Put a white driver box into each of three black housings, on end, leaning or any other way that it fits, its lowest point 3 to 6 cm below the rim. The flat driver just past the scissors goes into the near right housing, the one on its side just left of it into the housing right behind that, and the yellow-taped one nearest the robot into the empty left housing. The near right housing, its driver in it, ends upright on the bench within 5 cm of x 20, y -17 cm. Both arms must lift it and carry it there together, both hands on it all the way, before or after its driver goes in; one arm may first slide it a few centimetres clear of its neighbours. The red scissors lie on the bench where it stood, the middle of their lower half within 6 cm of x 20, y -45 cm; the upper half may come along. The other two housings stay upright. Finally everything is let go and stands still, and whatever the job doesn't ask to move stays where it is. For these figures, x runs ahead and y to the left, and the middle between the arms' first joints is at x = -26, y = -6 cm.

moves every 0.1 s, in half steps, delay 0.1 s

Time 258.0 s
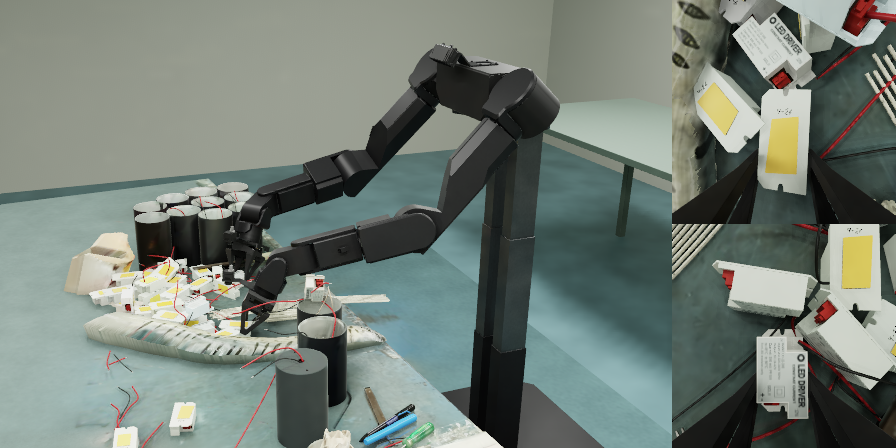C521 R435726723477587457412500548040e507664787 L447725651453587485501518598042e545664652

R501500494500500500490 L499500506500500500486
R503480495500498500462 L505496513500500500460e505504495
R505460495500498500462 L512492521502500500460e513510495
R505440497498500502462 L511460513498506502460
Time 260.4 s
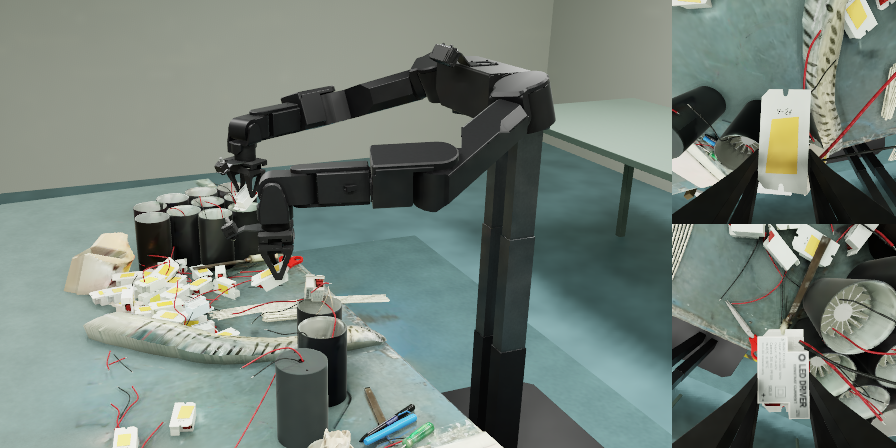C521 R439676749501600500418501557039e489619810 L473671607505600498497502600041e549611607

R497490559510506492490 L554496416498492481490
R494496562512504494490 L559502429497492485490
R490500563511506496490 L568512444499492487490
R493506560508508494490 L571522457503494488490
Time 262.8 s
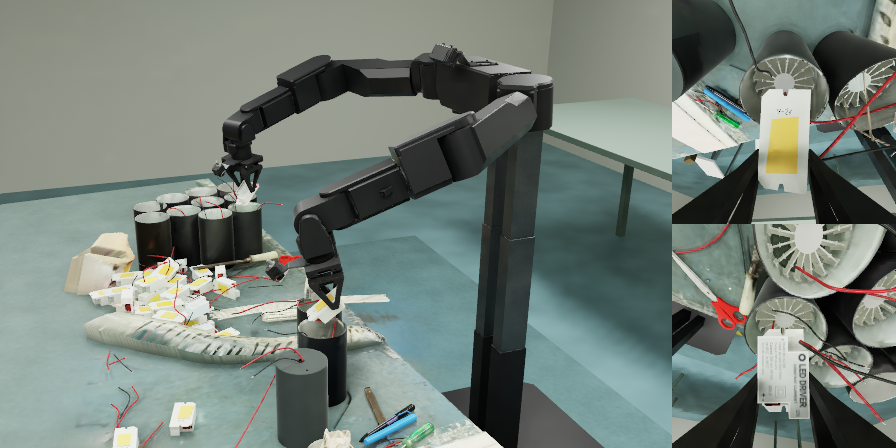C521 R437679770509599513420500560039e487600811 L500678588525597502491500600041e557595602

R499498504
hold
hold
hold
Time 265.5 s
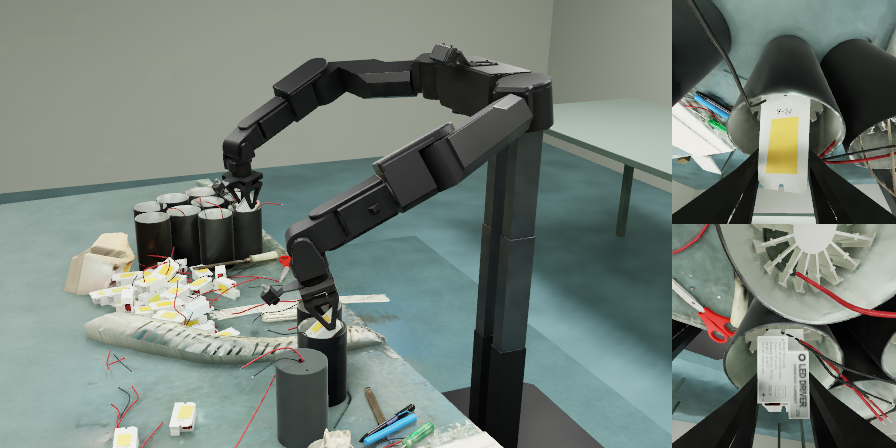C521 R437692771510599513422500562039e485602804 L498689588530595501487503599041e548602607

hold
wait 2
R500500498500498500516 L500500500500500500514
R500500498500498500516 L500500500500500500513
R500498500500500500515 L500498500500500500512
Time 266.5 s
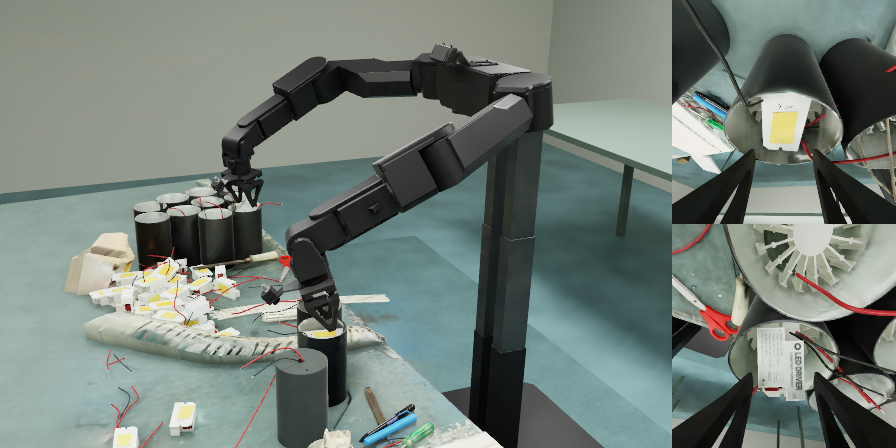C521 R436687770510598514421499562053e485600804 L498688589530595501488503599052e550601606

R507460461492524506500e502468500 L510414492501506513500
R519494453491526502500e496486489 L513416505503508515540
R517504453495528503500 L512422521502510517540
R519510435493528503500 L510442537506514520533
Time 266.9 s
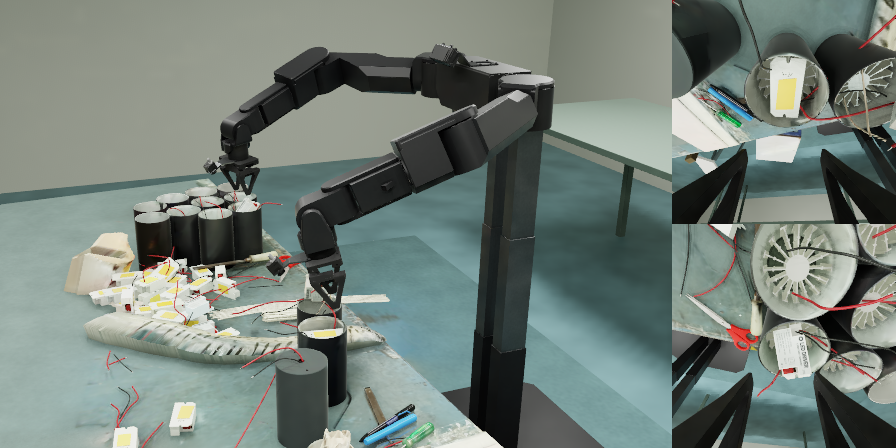C521 R435679762505600507437498577053e485594804 L500674589522598500491502600076e559591601

R520514431491526502500 L505460542507514524514
R520518431491528502500 L508478547505514522506
R522524439493530503500 L509482553505514522500
R528534441492528500500 L505482561505516524500
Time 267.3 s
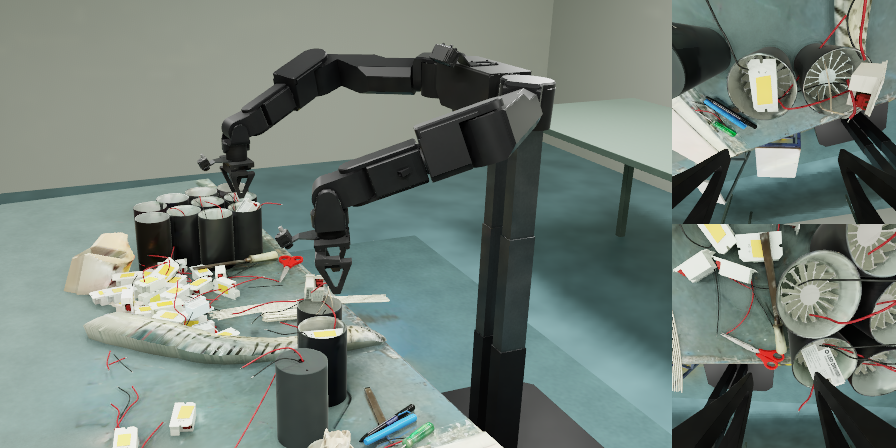C521 R433677749498600500462499593053e483595798 L501669598505600502500498600099e569587596

R530536441492526498500 L504482562505516524500
R525538442494528499500 L504484562505514522500
R523540442492530500500 L504484562505514522500
R523544444492530500507 L502486562505514524500
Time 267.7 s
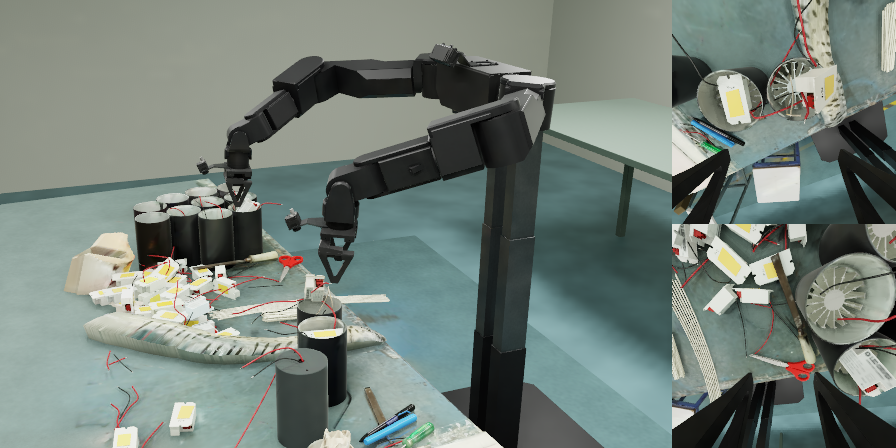C521 R434680737492600494485505599053e481600792 L500668609490599506510495599099e575587594

R523548452492532500507 L504488562505514524500
R521550451492532500500 L506492563505514522500
R518552455492532500500 L506496565506514520500e525522489
R515554458492534500500e508592473 L508502565506514520500e519526490
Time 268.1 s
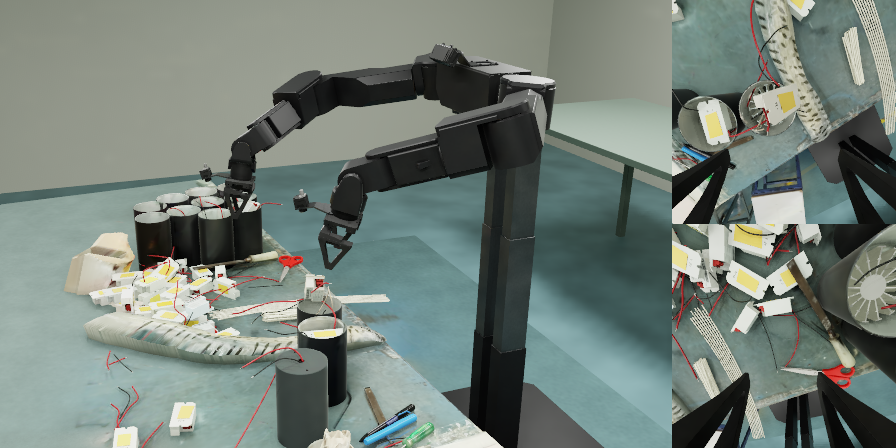C521 R435684728486599491506510599059e481608787 L499666619475596508518496598099e578587593

R517558459492536500500e514602472 L506504565508514520500
R517566459490536500500 L504498562504514519500
R520564457490534498500 L501500562505514522500
R517562463492536500500 L501502568506514520500
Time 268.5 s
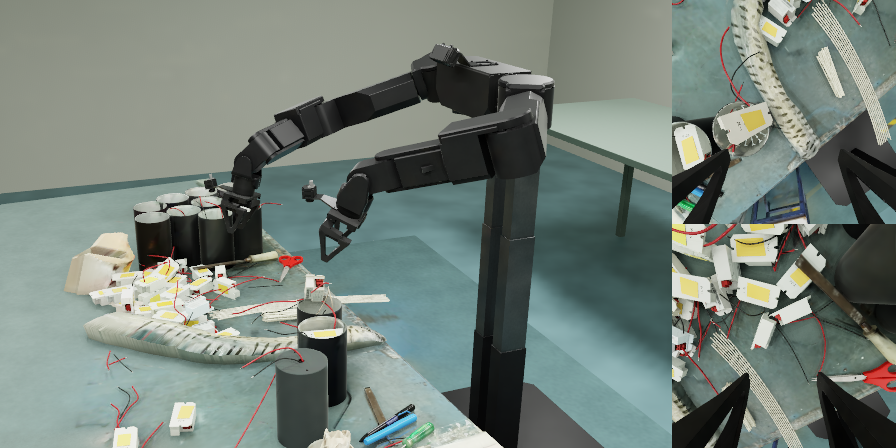C521 R434692718475596490533518593059e483627779 L497667632459590515529497596099e579592592

R521566462490536498500 L501504568506514520500
R524568466489536495500 L499502569505516522500e494530499
R520564474490536498500 L499502569504514517500e489532502
R517550487495522495500 L503502552506510510500
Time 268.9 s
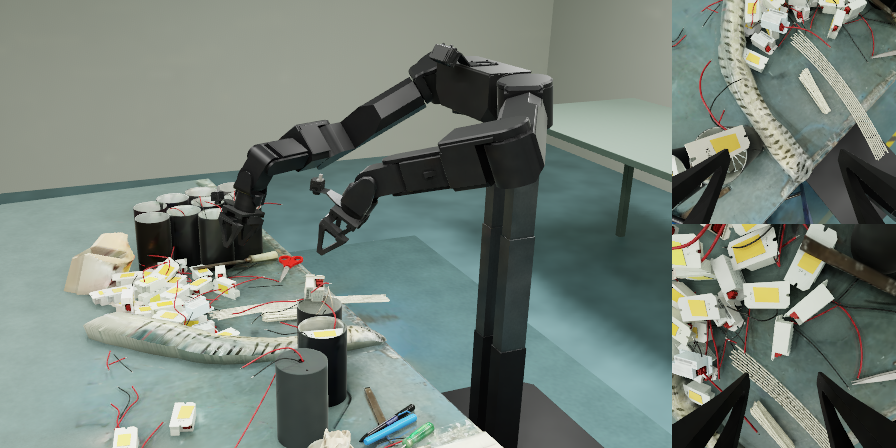C521 R434698710469595489552526582059e488639772 L496668641449584520535499594099e578595592

R515552495497508493500 L500496537504508509500
R501548506502504498500 L497494524502506509500
R506554508505504495500 L502498527503506507500
R511554505503504495500 L500496527501506506500
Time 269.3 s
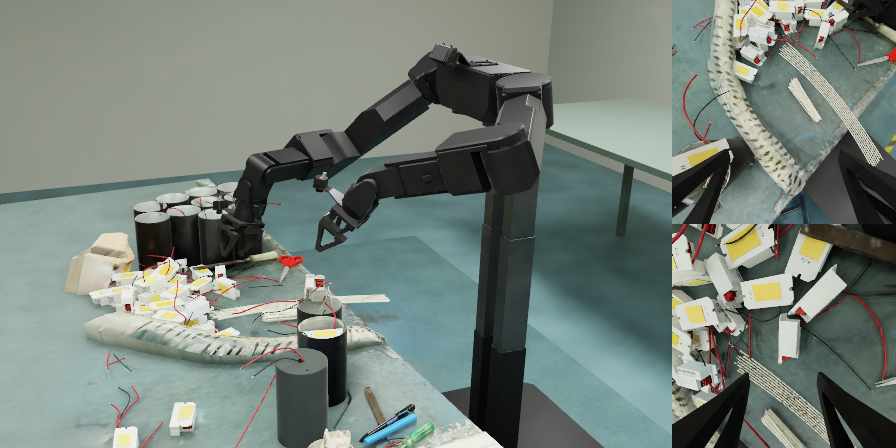C521 R433703707469594488557529577059e491645767 L495669647445580523538499592099e577598592

R511546507503504495500 L503496523501506504500
R512542511505502495500 L501496521501504504500
R510540510 L504498517501504504500
R511538507 L504498519503506505500
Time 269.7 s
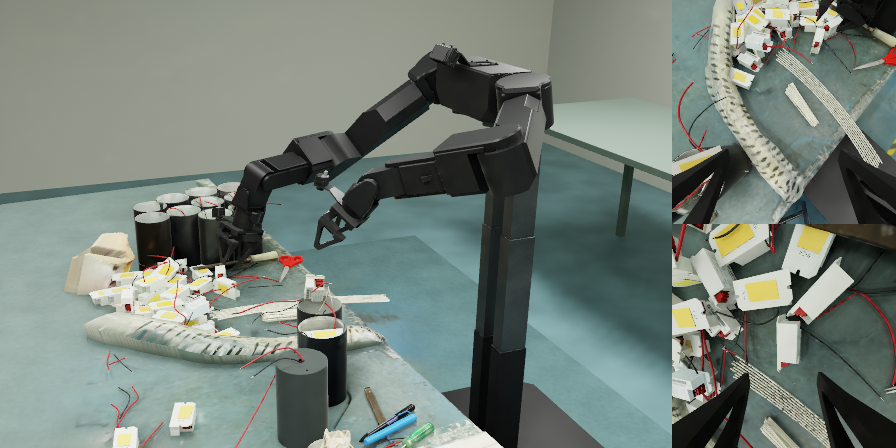C521 R433708706469594489559528576059e491645764 L494669650442578524540501592099e576599593

R511538507503502497500 L502498519
R511534507 L503498515
R512528509 L503496513
R512524511 L504494509
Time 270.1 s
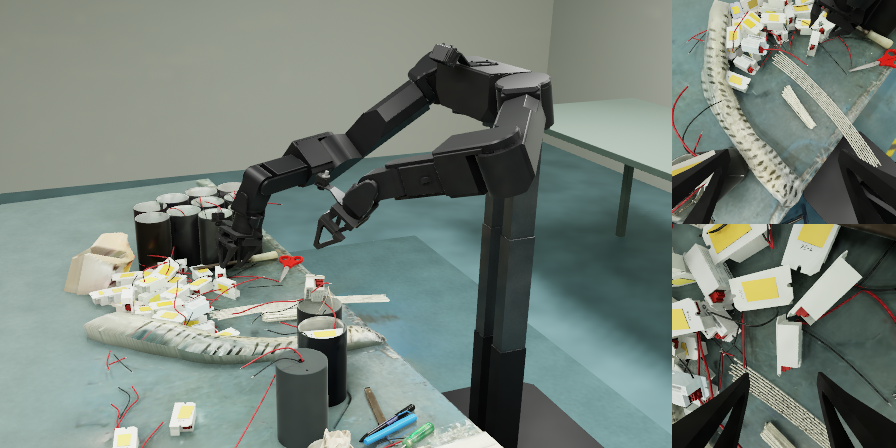C521 R432710706469595489560528575059e491645763 L494669651442577526541500591099e575600593

R512522509 L503496507
R512522509 L503496507
R512522509 L503496505
R513520507 L502498502
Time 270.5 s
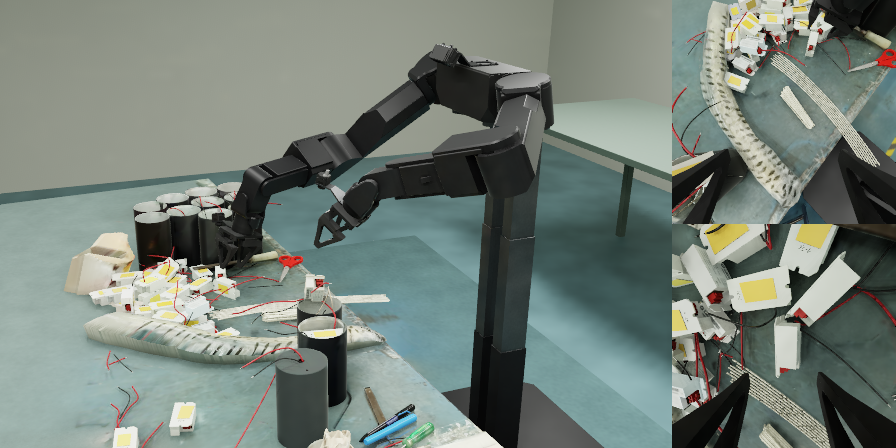C521 R433711706470595489560528575059e492646763 L495669652442577526542500591099e575600593

R507514506
R502506502
hold
hold
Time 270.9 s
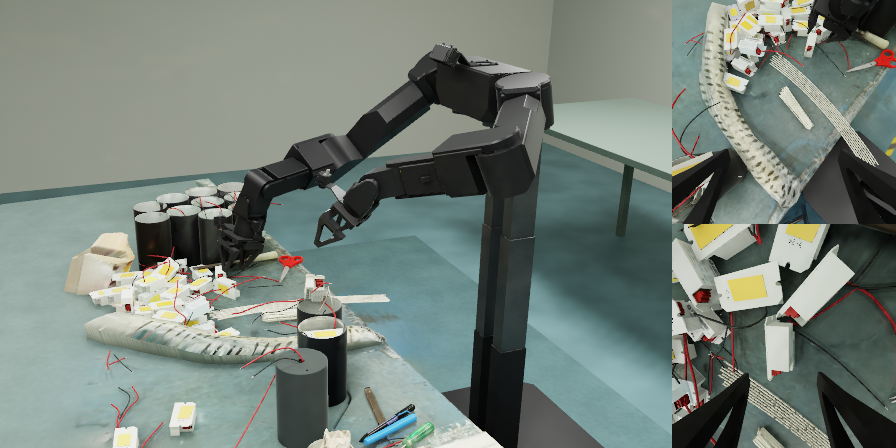C521 R434713707471595490560526575059e492647763 L495668653442577527542500591099e575600593

hold
R498510500
R496522499
R496530501
R495532503
R493530503
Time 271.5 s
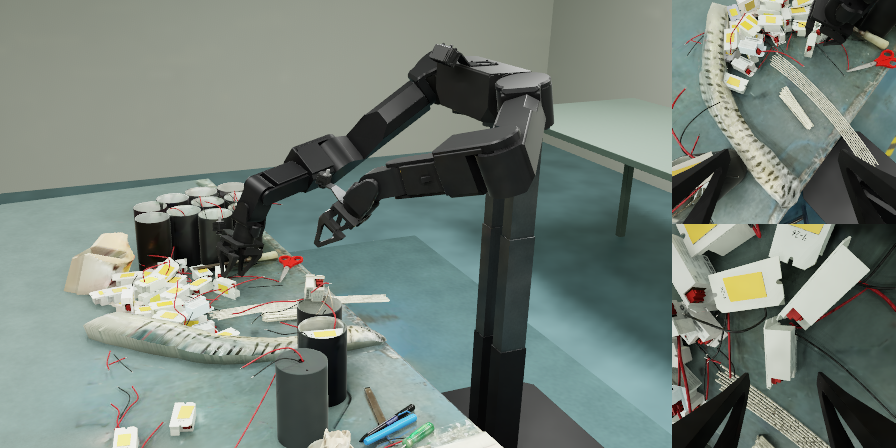C521 R433717706470595489560527576059e493647761 L495668653442577527542500591099e575600593

R491526502
R489522502
R489518504
R487502505
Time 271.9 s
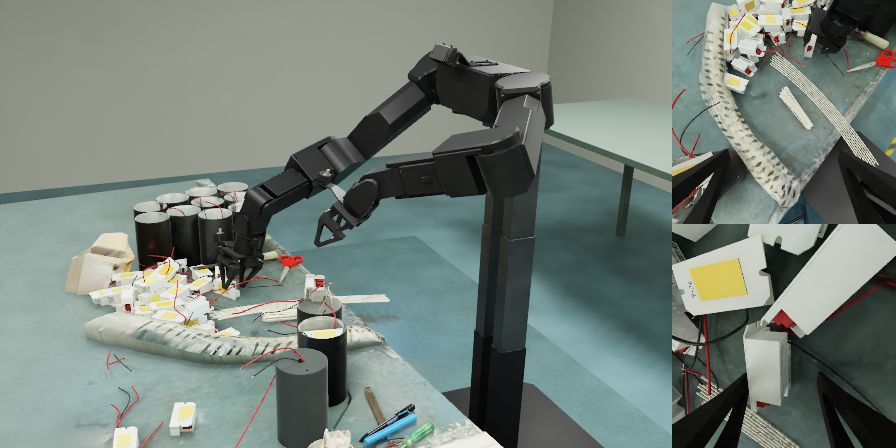C521 R433725706472595490560526576059e493647757 L495668653442577527542500591099e575600593

R485488501
R484484500499500504460
R485484501499500504460
R485484501499500504470
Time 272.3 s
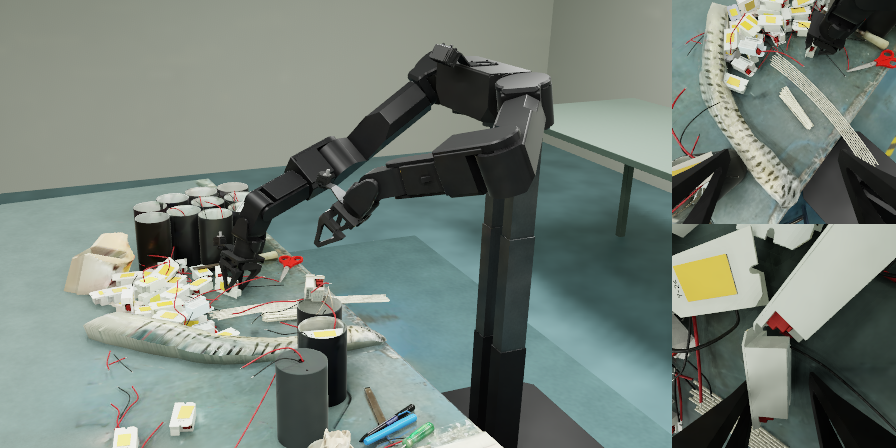C521 R433727706472595490560526576035e493647756 L495668653442577527542500591099e575600593

R485486501500500502490
R488486499500500502490
R487486503501500504490
R492490498
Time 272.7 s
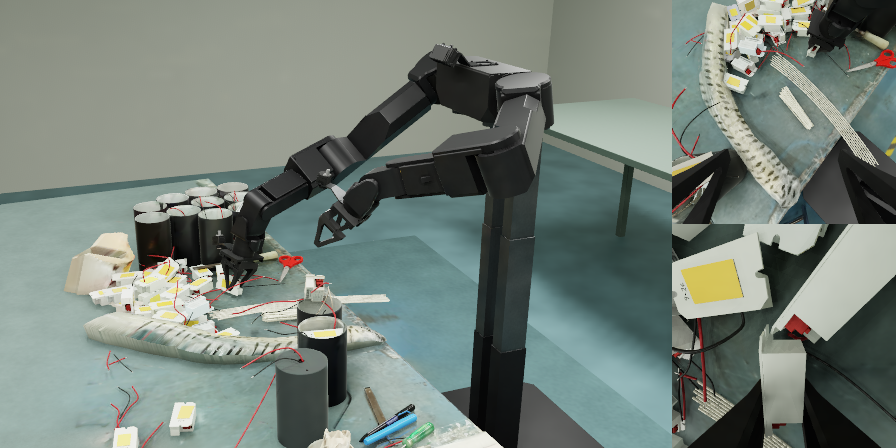C521 R433726706471595490560526576025e493646756 L495668653442577527542500591099e575600593

R497496497
R504462499
R515428499
R507414489494488509490
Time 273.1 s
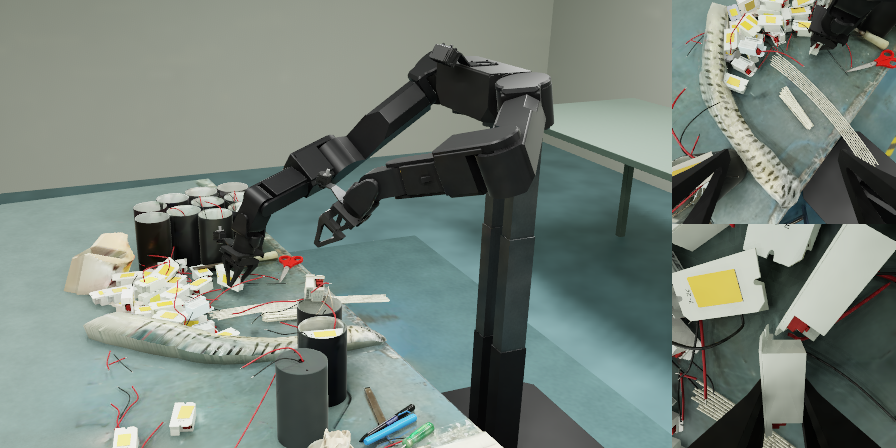C521 R433721708471596495561523576025e492646758 L495668653442577527542500591099e575600593

R511424486493476513490
R510438500498468516490
R508446510502466519490
R505446515503466521490e492488564
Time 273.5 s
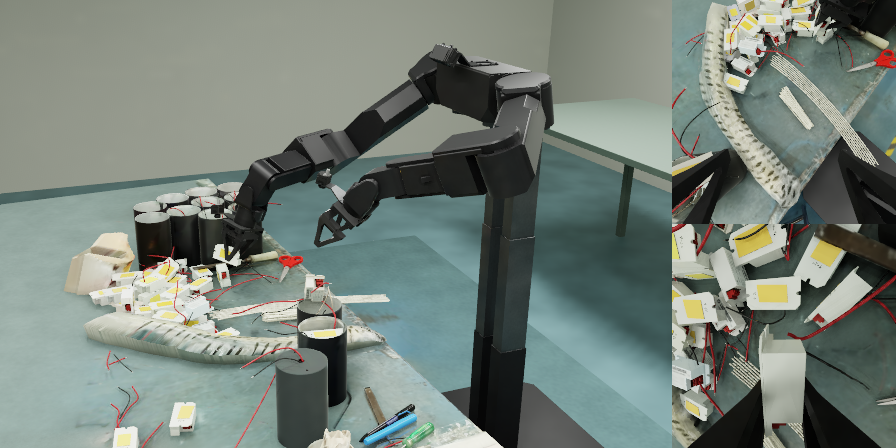C521 R433704708463592487543530585025e490643772 L495668653442577527542500591099e575600593

R504442511503464521490e492480562
R507440506500464520490
R500436510503466523490
R494432517503466523490
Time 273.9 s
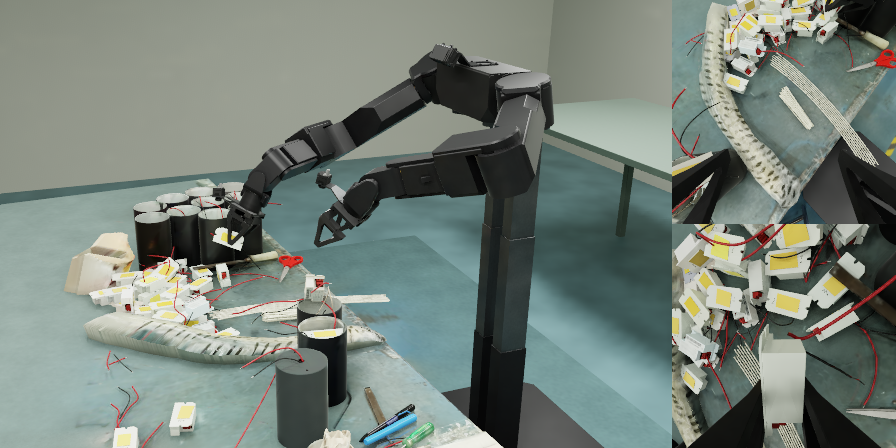C521 R433694711455587480520532593025e488639782 L495668653442577527542500591099e575600593

R494436517503466521490
R496446526503468521490
R494450527503466521490
R492456535504468519490
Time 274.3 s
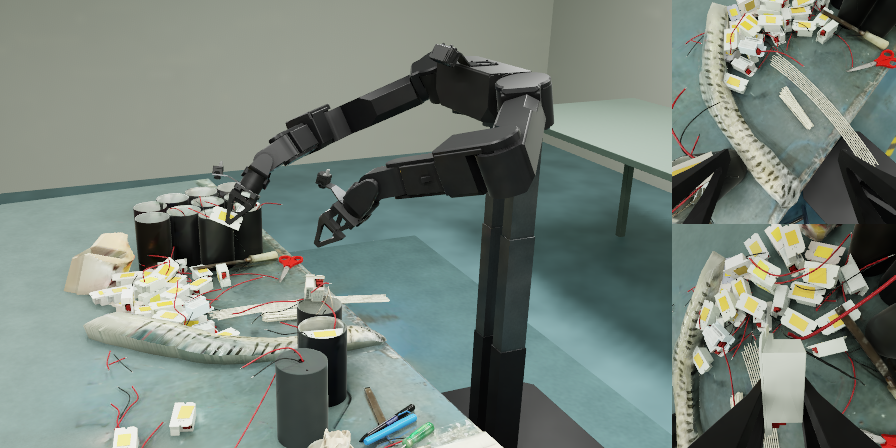C521 R431681716448579468489531594025e487629796 L495668653442577527542500591099e575600593

R489458541504470519490
R488464544504470519490
R487468548504470519490
R482474553504470519490
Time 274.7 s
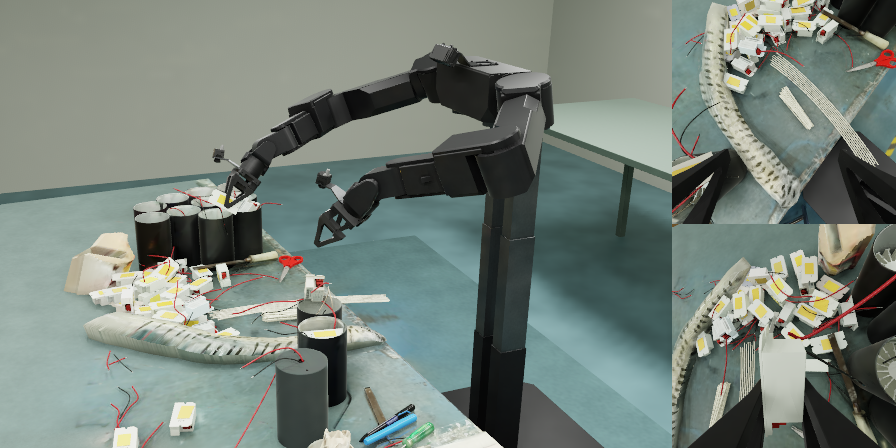C521 R428673723445571456462525589025e489621808 L495668653442577527542500591099e575600593

R479476559504472519490e525480561
R475482566506474520490e526484557
R470490571504476517490
R466500578505478515490
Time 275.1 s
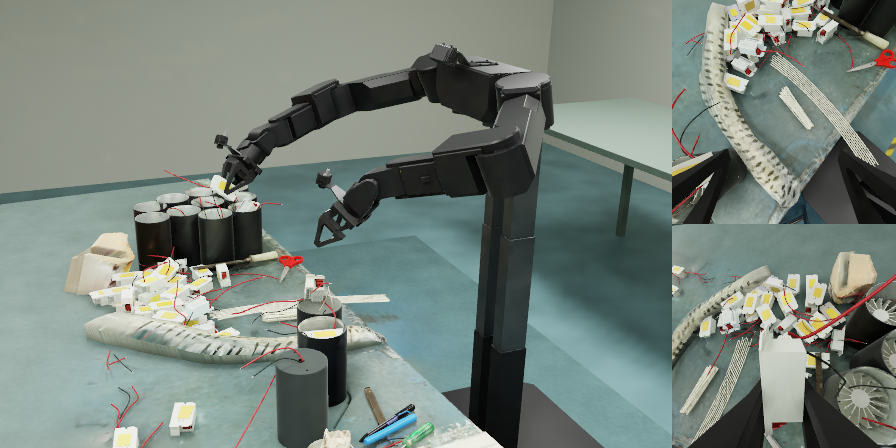C521 R426667731448564443436516575025e493616819 L495668653442577527542500591099e575600593

R464502580506480518490
R461512581506480518490
R462516580503482515490
R465516564505496507490
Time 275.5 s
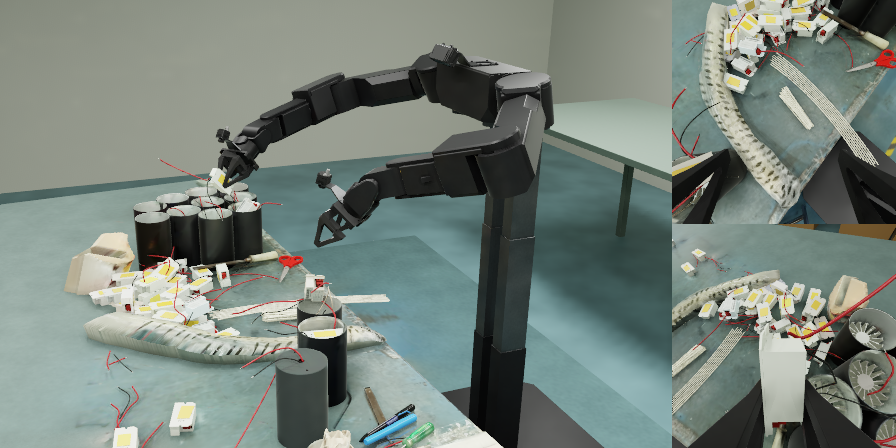C521 R423667741453559434421506562025e496613825 L495668653442577527542500591099e575600593

R472524553505504503490
R484526533501498504490
R487532532502498502490
R489538532
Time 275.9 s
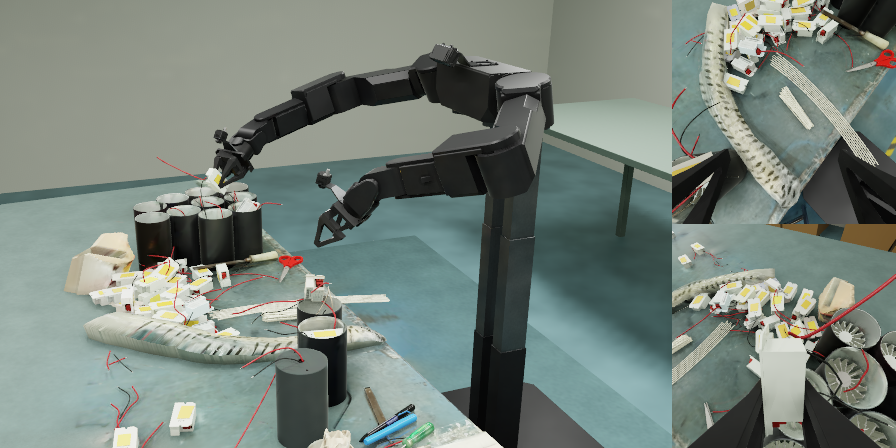C521 R418669749452557433419502559025e497613826 L495668653442577527542500591099e575600593

R494534525502500498490e502520498
R500534520e504520499
R498534516
R500530510500500498490
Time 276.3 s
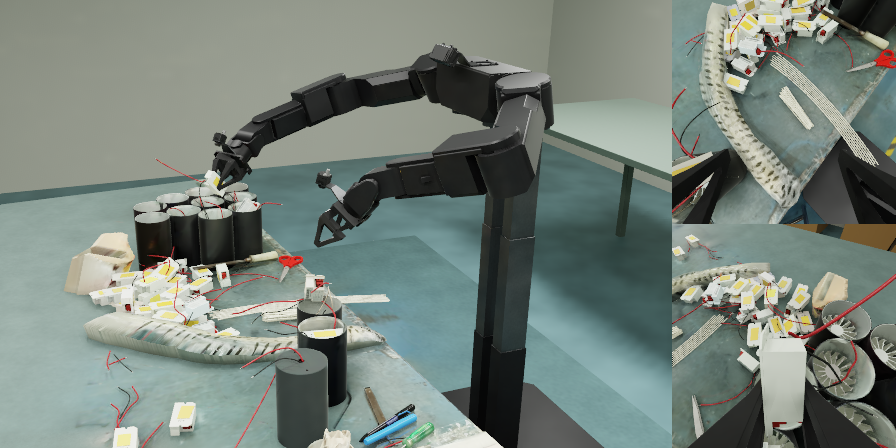C521 R417673753452557433419500558025e497614826 L495668653442577527542500591099e575600593

R500532508
R502536509500498498490
R505534507
R505528505
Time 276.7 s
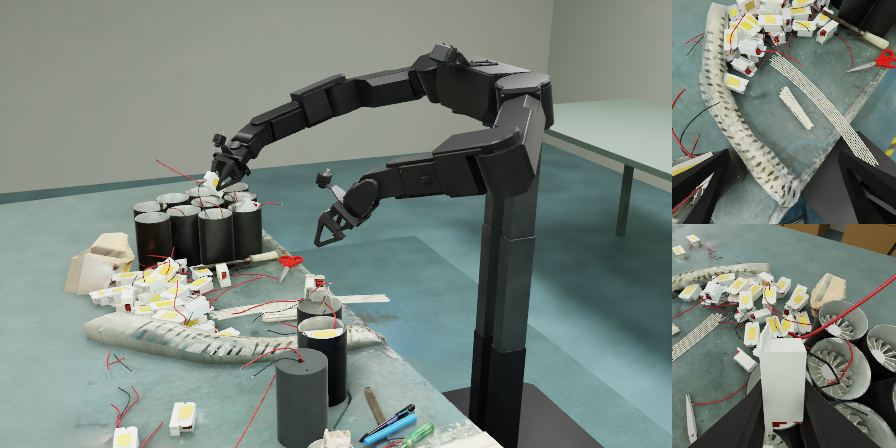C521 R415674755452556432418498557025e497615825 L495668653442577527542500591099e575600593

R506524499
R508524500
R508524500
R508524500
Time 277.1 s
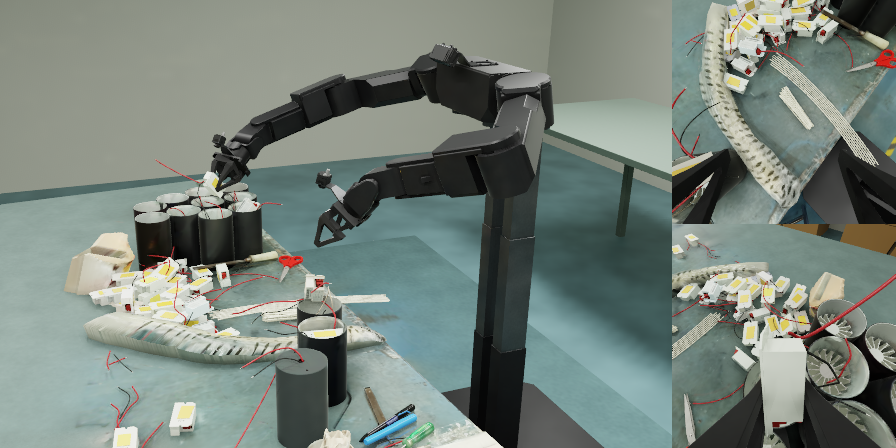C521 R416675756452556433418499557025e497615825 L495668653442577527542500591099e575600593

R504518499
R502508498
hold
hold
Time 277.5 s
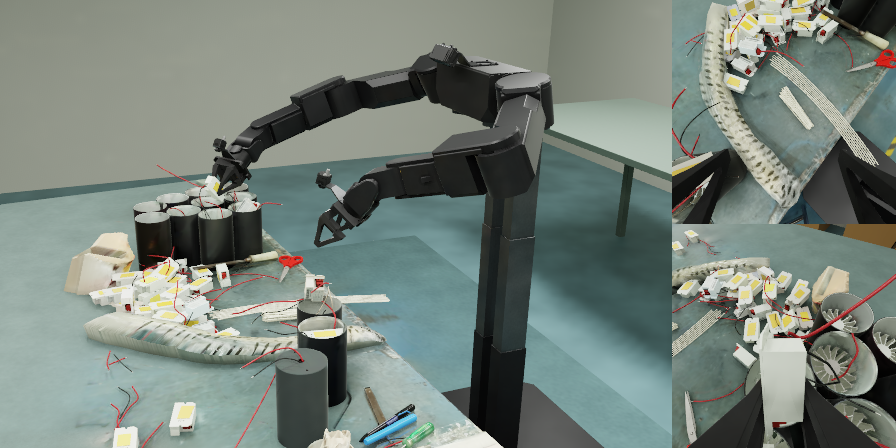C521 R416677755453557433418499557025e497616825 L495668653442577527542500591099e575600593

hold
hold
hold
R498520498502500498490
R498538498505500497490
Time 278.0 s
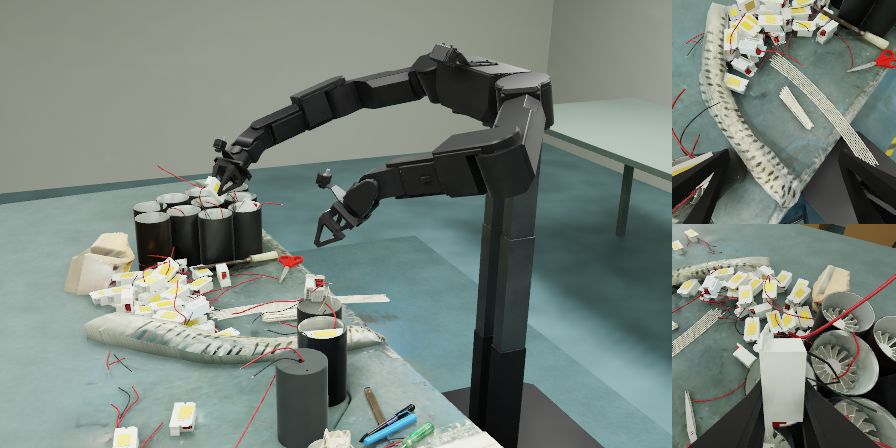C521 R416677755453557433418500557025e497616825 L495668653442577527542500591099e575600593

R499534496
R500532498503500497490
R496526499503500497490
R496530501
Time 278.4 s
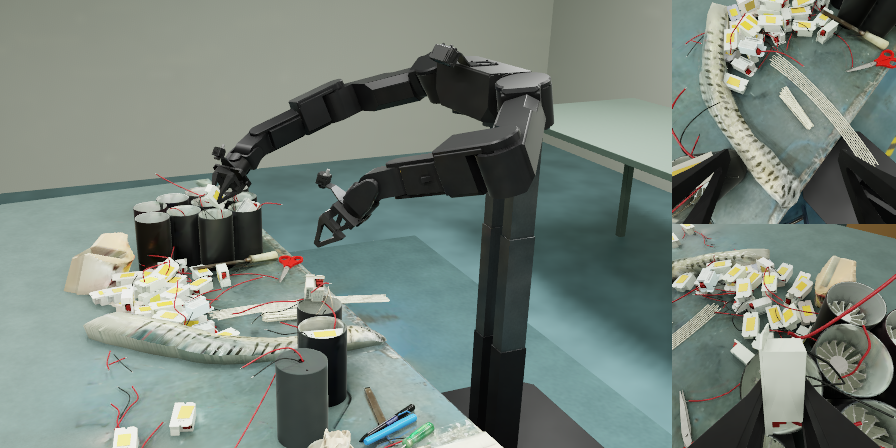C521 R416684755454559434418500557025e496619822 L495668653442577527542500591099e575600593

R500524498
R500520500
R498516500
R497518497
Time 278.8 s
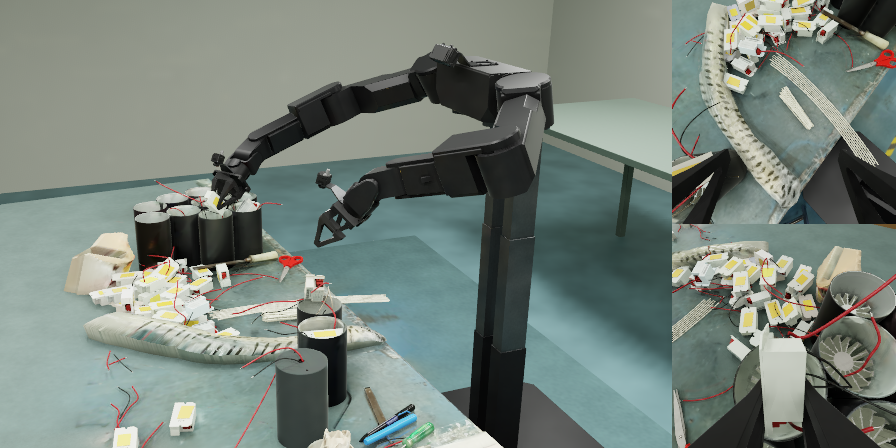C521 R416687754454560434418501557025e495620820 L495668653442577527542500591099e575600593

R498520498
R500520498
R500514500
R500508500
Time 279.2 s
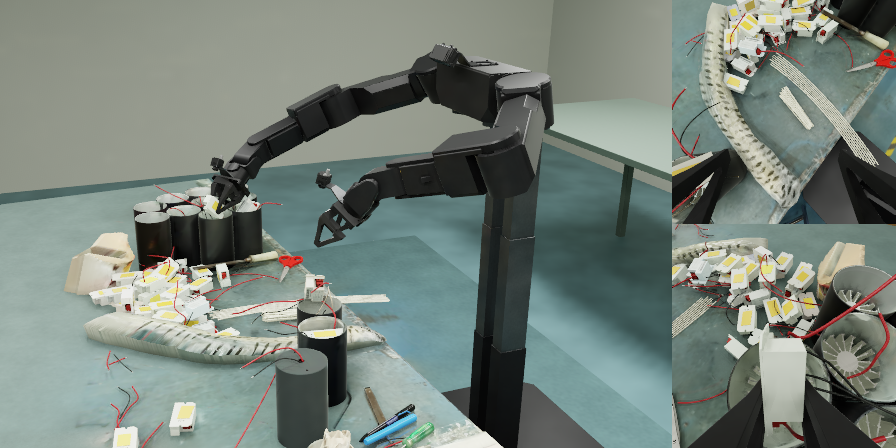C521 R415690754454560434418501557025e494622818 L495668653442577527542500591099e575600593

R500504500
hold
hold
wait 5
R500500500502500500518 L491502529503502507500
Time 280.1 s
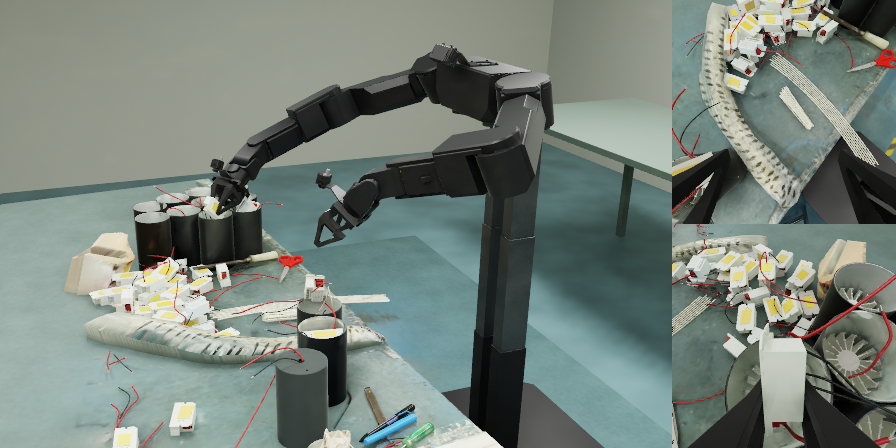C521 R415691754455560434418500557025e494622818 L495668653442577527542500591099e575600593

R500500500502500500518 L483502560507506514500
R500498498500500500513 L491504568508510508500
R500496498 L491502570508510508500
R500496498 L481500565509506514500
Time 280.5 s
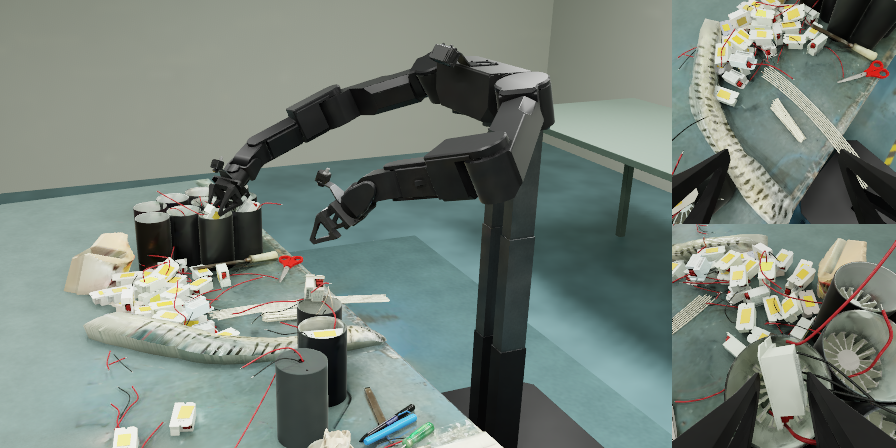C521 R415691754455561435418500557041e494622818 L492669661437571531544500590099e570604595

R500494500 L482506580510510512500
R500494500 L492506564507510506500
R505482505502500498500 L488500555506508510500e476538517
R508470510505500497500 L481498559507506514500e475546521
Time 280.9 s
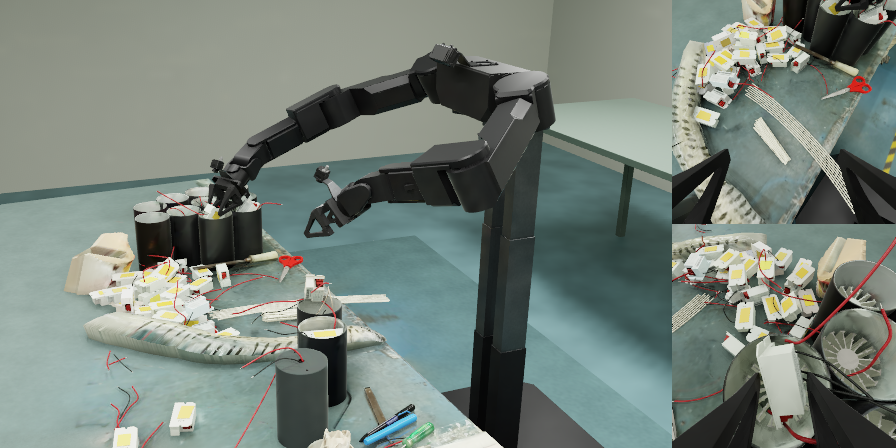C521 R416691754455562436418500557041e494622818 L488670673433564537548499588099e562610599

R509456514504498499500 L482508578512506511500
R501460515 L486502560508508510500
R498450516502500500482 L483502549506506510500
R506448520505498495482 L475504548506502512500
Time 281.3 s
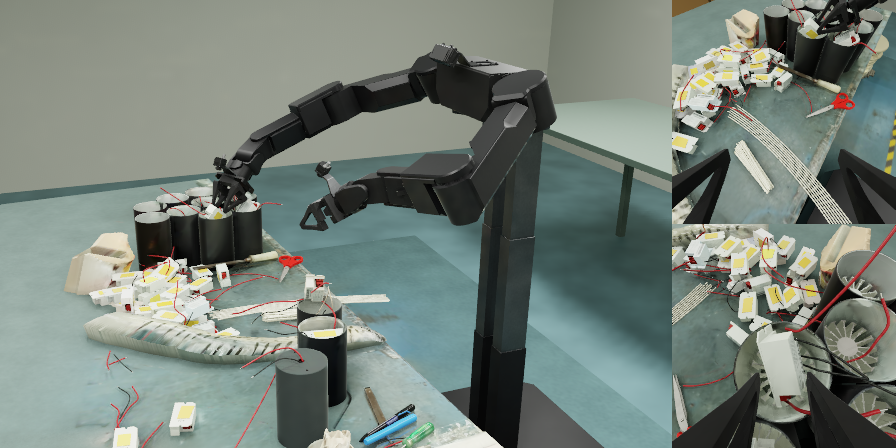C521 R419690757458567439417500557036e496619822 L486670686430556545553498585099e556617604

R505438526507498497492 L474510570510506512500
R498450520 L485504558506506510500
R500466510504498499500 L482508543505502507500e479538528
R502476509510498494500 L474508552508504512500e478544534
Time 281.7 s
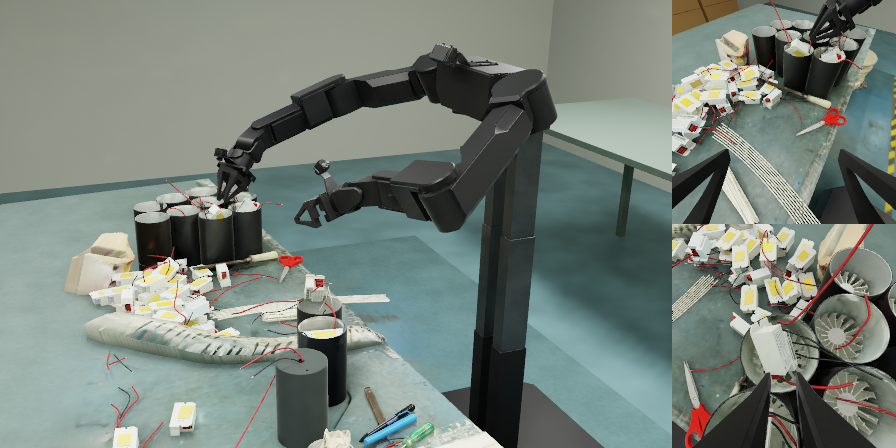C521 R421684761461572443417500556022e497615825 L482670697427547550556498583099e550624610

R498470510511498496500 L473516568511506513500
R493468505 L484510554506506508500
R496474509506500499500 L478512542505502507500
R498480516512500494500 L471514549505502513500
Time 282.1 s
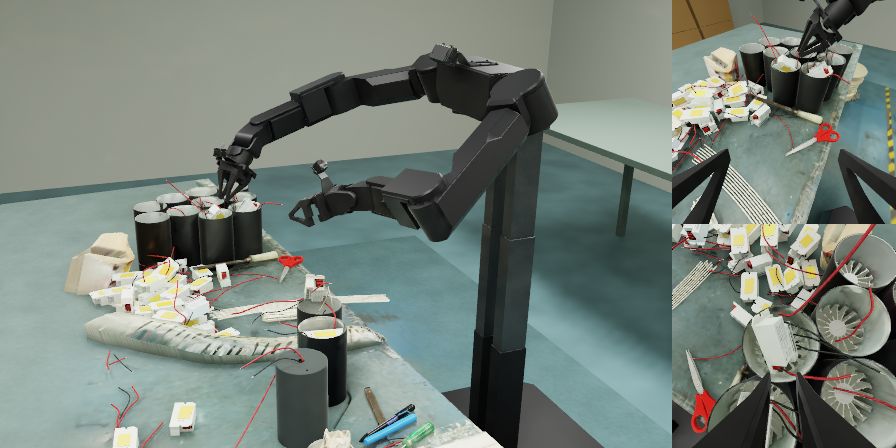C521 R422684763466578448416499555022e497613825 L479671708426538555559498581099e546631617

R499472514510498494500 L467526564508504512500
R492470510 L482518551505506505500
R491476514506500499500 L477524538501502504500e485532538
R496482520512500494500 L468526542502500509500e486536546
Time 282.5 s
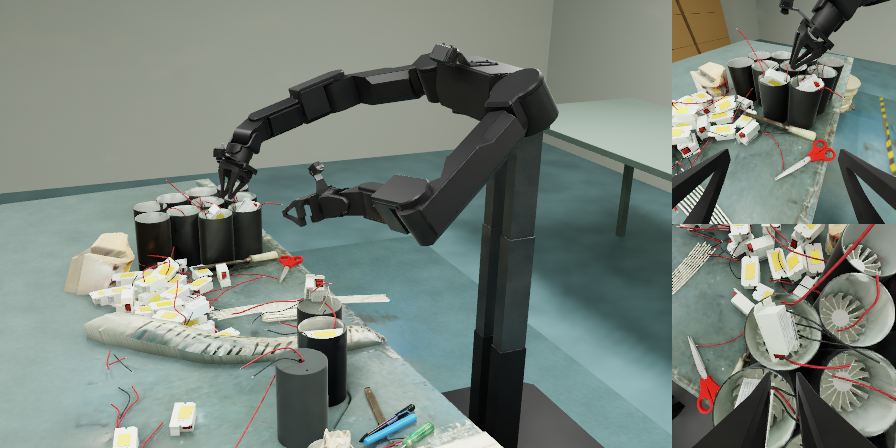C521 R423683765471584454415499553022e496611825 L474674718425530559562499579099e541637625

R493478521512502494500 L462536559505500505500
R487476513506502499500 L478520551503504505500
R489480512507502497500 L471520537501502506500
R492484519512502494500 L467534536503500507500
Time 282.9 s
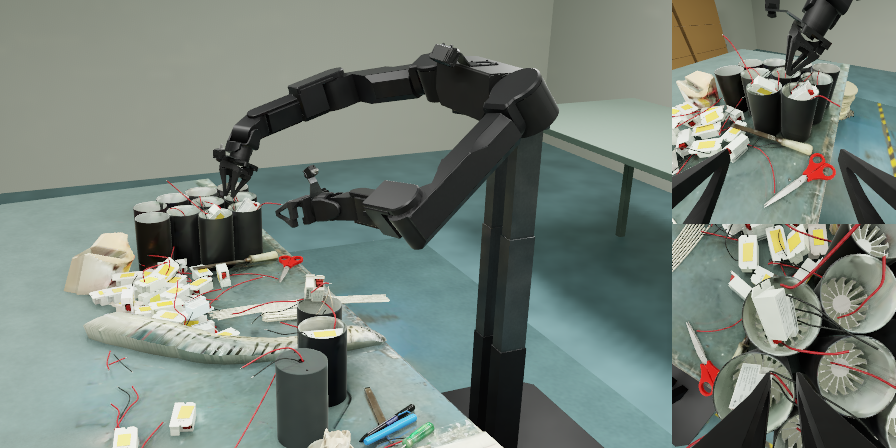C521 R425683768476589461415499552022e496610824 L469677729425523562563499577099e537643635

R491482514509500496500 L460546549503500507500
R489480504504500499500 L478532544
R489484504507500497500 L472530535499500504500
R492486506510500494500 L465534537503502507500e492526556
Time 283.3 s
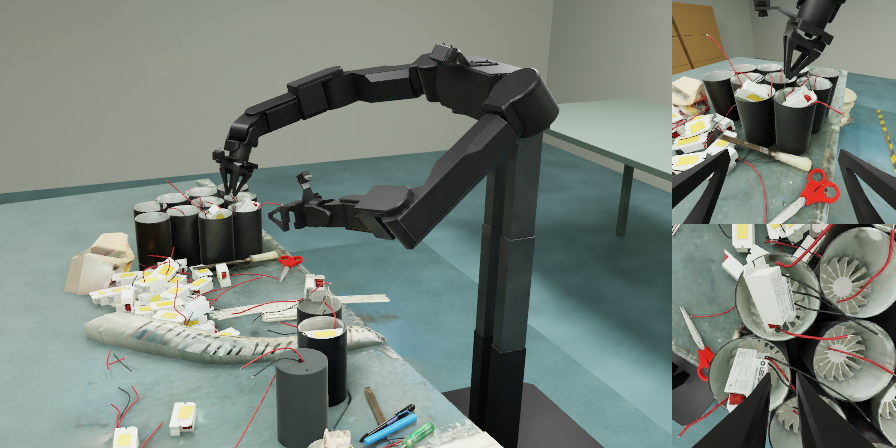C521 R426684772481594470414499551022e495609823 L463682738425516564565500576099e534647646

R490486506510500494500 L463548545501502504500e491530570
R489484504506500499500 L473534537
R487490501504502499500e495504493 L472522523499498504500
R489496502505500497500 L473518521501500506500
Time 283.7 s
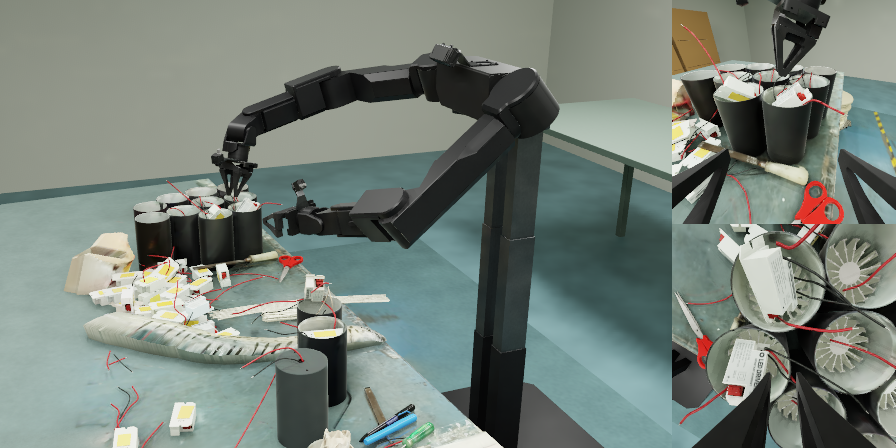C521 R426684774487596477413500550022e493608821 L459689746426513566567500574099e532651656

R488502497502500498500 L474526517499498504500
R496512507507502497500 L485520523
R500512510507502497500 L489516520500500502500
R500512508 L489512512
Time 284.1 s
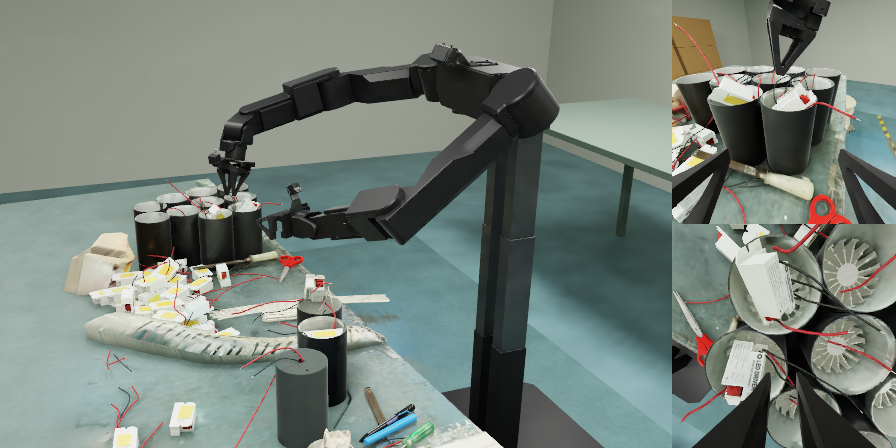C521 R425684773487597478413500550022e492609819 L455691750425510566566501575099e531651662

R499512506504500499500 L490514510500500502500
R501512506 L491512512
R501512506505500497500 L491512514
R503512507505500497500 L493510515
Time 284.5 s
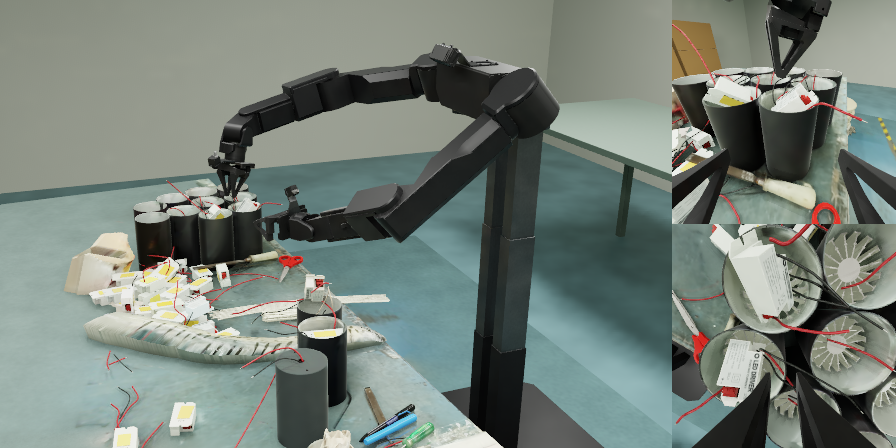C521 R425685773488597480413500549022e492609819 L453693752425509566566501575099e530651666

R499510504 L496508509
R501506506 L499506506
R501506506 L500504502
R501506506 L501504504
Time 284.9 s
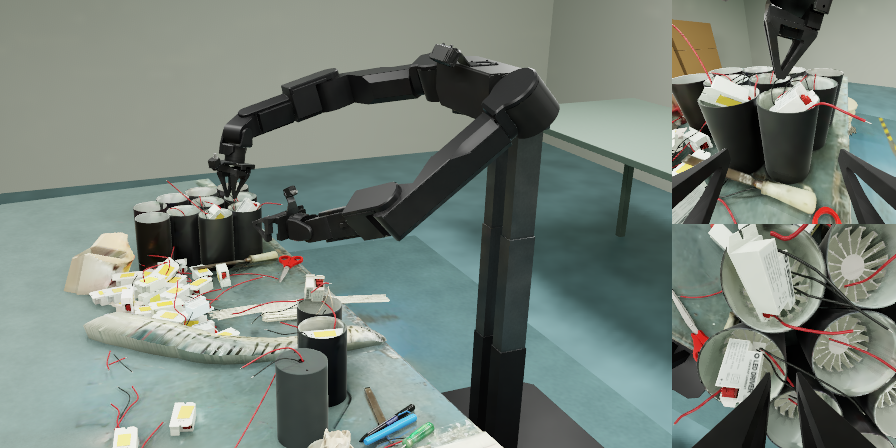C521 R425686773489597481413500549022e492609818 L452694752425509566566502575099e530651668

R499504506 L501502504
R499504506 L501502504
R499504504 L503502505
L503502505
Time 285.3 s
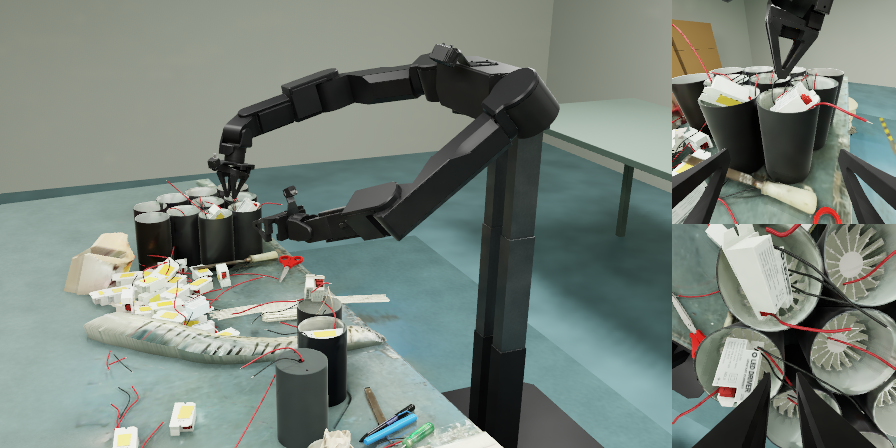C521 R425686774489598481413499550022e492610818 L452694752425509566566502575099e530651668

hold
hold
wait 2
R498504498500492500500 L497500503
R499508496500484500500 L492500506498502498500
